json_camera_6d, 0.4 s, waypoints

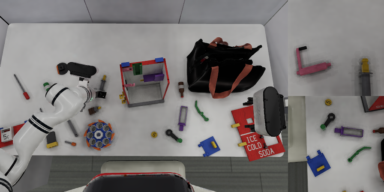R 312 56 627, -12 18 98, 0 -98 18, 60. L -185 -17 868, 7 -8 99, 97 22 -5, 29. Camera 866, 0 -25 -97
{"right": {"position": [0.312, 0.056, 0.627], "rotation": [-0.993, -0.022, -0.120, 0.001, -0.984, 0.178], "gripper": 0.060}, "left": {"position": [-0.185, -0.017, 0.868], "rotation": [0.217, -0.972, -0.091, 0.974, 0.222, -0.054], "gripper": 0.029}}

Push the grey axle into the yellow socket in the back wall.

{"right": {"position": [0.312, 0.056, 0.627], "rotation": [-0.992, -0.024, -0.121, 0.002, -0.984, 0.178], "gripper": 0.060}, "left": {"position": [-0.183, -0.022, 0.880], "rotation": [0.215, -0.972, -0.093, 0.973, 0.221, -0.060], "gripper": 0.029}}
